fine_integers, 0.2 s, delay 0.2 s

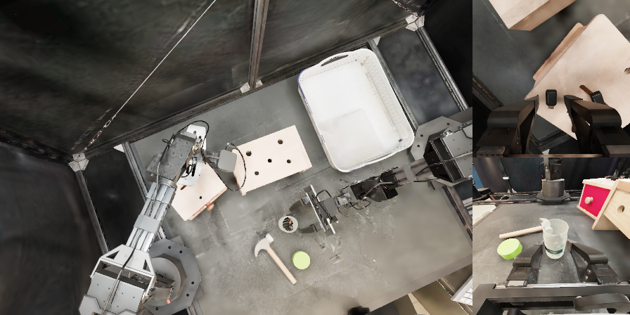R -6 69 38, -2 97 -25, 100 2 0, 46. L 261 253 124, 0 1 -100, -84 55 0, 31. Camera 77 207 1058, 15 -7 -99, -40 -92 0
-644,6877,3751,-13777,-14008,-10647,4609,26147,25298,12360,-14951,27573,80,3076

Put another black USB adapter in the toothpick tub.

-611,6669,3470,-13932,-14093,-10587,72,26128,25363,12234,-15035,27611,65,0
